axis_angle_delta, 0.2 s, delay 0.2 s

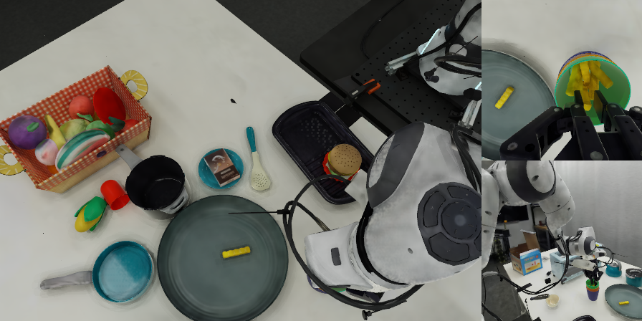R 576 135 103, 5 -11 -99, -18 98 -12, 20. Camera 764 124 756, -30 -34 -89, -76 65 1

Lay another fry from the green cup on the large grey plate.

position: 0.2 0.1 -0.7; rotation: 0.28 -0.95 -0.14 0.6; gripper: 2.1
